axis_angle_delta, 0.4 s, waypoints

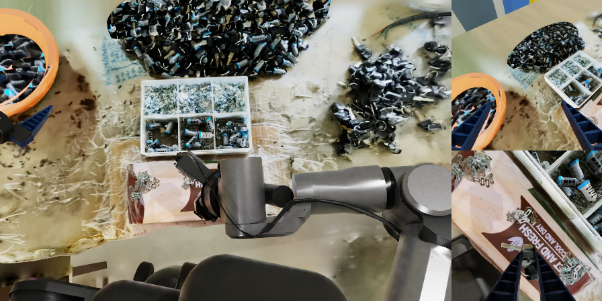R 258 62 37, 11 24 -96, 90 -43 -1, 19. L 336 422 240, 74 -28 -61, -36 -93 -1, 101. Camera 162 16 942, 21 4 -98, 20 -98 0

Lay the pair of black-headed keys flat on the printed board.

right position: -0.1 0.2 -0.6; rotation: -0.24 -0.33 0.91 0.6; gripper: 0.0
